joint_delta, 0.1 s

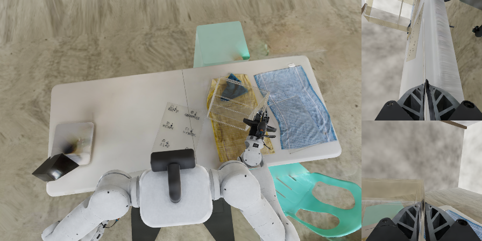R joints -148 -58 110 -130 32 -15 -33, 336 -437 307, 90 -43 3, -43 -90 2, 3. L joints 139 -39 -55 -66 67 -13 77, 48 272 27, 75 -62 -23, -33 -4 -94, 2. Camera -31 -19 1291, 32 -2 -95, -9 -100 -1

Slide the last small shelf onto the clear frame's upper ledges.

R500500500500500500500497 L588593457353432538458498
